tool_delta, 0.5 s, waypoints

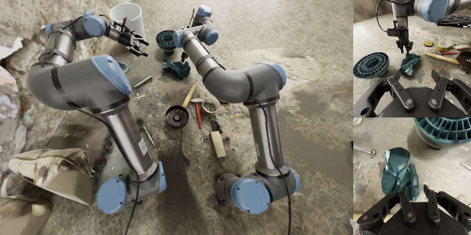R 55 687 762, -30 96 -2, 49 17 85, 51. L -174 555 688, 82 57 3, 3 0 -100, 88. Camera 769, 0 92 40, 100 0 0

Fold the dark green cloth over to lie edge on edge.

R514502553503500501499 L500500500
